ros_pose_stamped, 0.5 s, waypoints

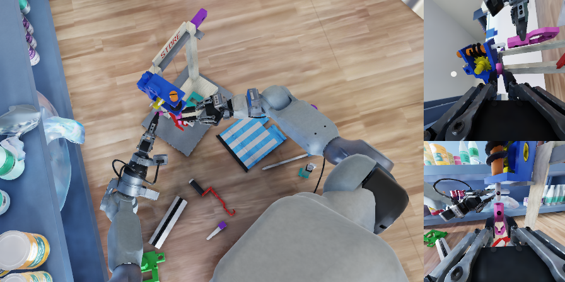R 474 -190 251, 61 79 -3, 80 -61 0, 20. L 509 -135 298, 33 -88 34, 31 -24 -92, 12. Camera 116 44 1433, 19 -20 -96, -72 -69 0
right_pose: {position: {x: 0.4738, y: -0.1900, z: 0.2508}, orientation: {x: -0.644, y: -0.320, z: -0.623, w: 0.308}}
right_gripper: {position: 0.0197}
left_pose: {position: {x: 0.5094, y: -0.1349, z: 0.2978}, orientation: {x: -0.045, y: 0.574, z: -0.785, w: 0.228}}
left_gripper: {position: 0.0123}

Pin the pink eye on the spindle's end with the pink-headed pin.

right_pose: {position: {x: 0.4735, y: -0.1904, z: 0.2626}, orientation: {x: -0.645, y: -0.324, z: -0.622, w: 0.305}}
right_gripper: {position: 0.0000}
left_pose: {position: {x: 0.5094, y: -0.1348, z: 0.2977}, orientation: {x: -0.045, y: 0.574, z: -0.785, w: 0.228}}
left_gripper: {position: 0.0000}
